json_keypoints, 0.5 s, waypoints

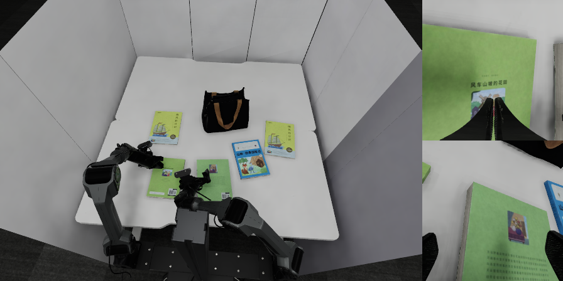R 345 65 79, 82 -16 -55, 15 -87 47, 95. L 386 252 65, 18 -53 -83, 1 -84 54, 0. Camera -127 -21 1084, 56 3 -83, 8 -100 1
{"right": {"points": [246.3, 84.1, 144.8, 336.4, 115.2, 52.2, 353.1, 15.2, 105.6]}, "left": {"points": [363.7, 315.7, 164.0, 386.1, 243.8, 70.0, 385.8, 260.7, 59.2]}}

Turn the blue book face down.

{"right": {"points": [335.3, -36.5, 189.5, 390.3, 13.2, 78.9, 417.5, -96.2, 103.4]}, "left": {"points": [404.1, 216.0, 178.9, 437.8, 152.5, 82.3, 436.5, 169.9, 72.5]}}
